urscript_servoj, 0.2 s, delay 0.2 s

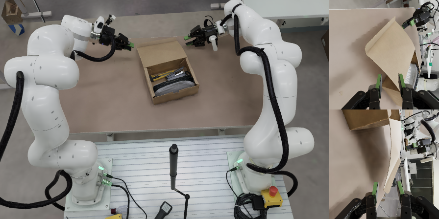R joints 3 48 0 -81 74 95 152, 668 -131 66, -16 95 -27, 12 29 95, 36. L joints -4 20 1 -109 -65 111 50, 600 178 118, -3 -85 -52, -21 -50 84, 37. Camera -272 22 1138, 43 -1 -90, -5 -100 -2
servoj([0.0528, 0.8374, -0.0073, -1.4090, 1.2914, 1.6606, 2.6544]) # right
rq_move(141) # right
servoj([-0.0676, 0.3520, 0.0229, -1.9067, -1.1429, 1.9305, 0.8723]) # left
rq_move(140) # left

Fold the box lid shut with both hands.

rq_move(140) # right
servoj([0.0484, 0.5820, 0.0086, -1.7958, -1.3385, 1.7284, 0.8020]) # left
rq_move(139) # left
